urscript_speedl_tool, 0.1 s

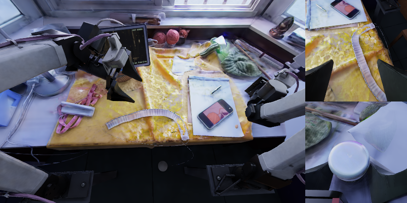R 544 529 329, 71 23 66, 68 -1 -73, 63. L -53 375 235, 91 33 -24, -24 -1 -97, 87. Camera 547, 1 90 44, 100 -2 0

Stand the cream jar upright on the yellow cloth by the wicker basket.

speedl(in_tool([0.088, 0.002, -0.055, 0.00, -0.04, -0.03]), a=5) # right
rq_move(191) # right
speedl(in_tool([0.000, 0.000, 0.000, 0.00, 0.00, 0.00]), a=5) # left
rq_move(0) # left
